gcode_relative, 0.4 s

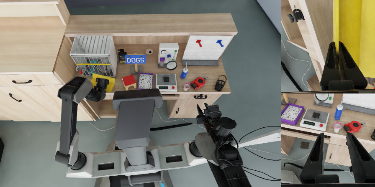R 150 -323 310, 95 3 -30, 7 -99 11, 31. L 430 233 75, 63 28 -72, 77 -31 56, 3. Camera -109 -16 997, 46 -3 -89, -10 -100 -2

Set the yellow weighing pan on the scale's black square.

T1 G91 G1 X19.3 Y12.7 Z0.0 A-11.6 B6.9 C9.4 S24.9
T2 G91 G1 X-21.9 Y-41.0 Z19.3 A-0.9 B0.3 C-16.1 S0.0
